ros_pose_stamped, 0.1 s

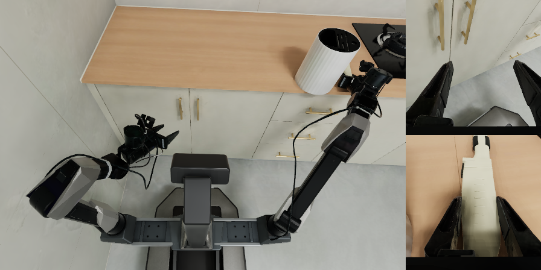R 547 -637 217, 95 -17 -28, -19 -98 -2, 44. L 302 114 145, 75 -59 -31, -54 -81 25, 74. Camera -165 0 836, 54 -2 -84, 0 -100 3
right_pose: {position: {x: 0.5467, y: -0.6370, z: 0.2167}, orientation: {x: 0.795, y: -0.081, z: 0.600, w: 0.048}}
right_gripper: {position: 0.0439}
left_pose: {position: {x: 0.3017, y: 0.1139, z: 0.1445}, orientation: {x: 0.791, y: -0.163, z: 0.527, w: 0.264}}
left_gripper: {position: 0.0740}

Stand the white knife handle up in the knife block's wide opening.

right_pose: {position: {x: 0.5121, y: -0.6387, z: 0.2610}, orientation: {x: 0.771, y: -0.122, z: 0.624, w: 0.043}}
right_gripper: {position: 0.0000}
left_pose: {position: {x: 0.3117, y: 0.0844, z: 0.1839}, orientation: {x: 0.782, y: -0.117, z: 0.497, w: 0.357}}
left_gripper: {position: 0.0751}
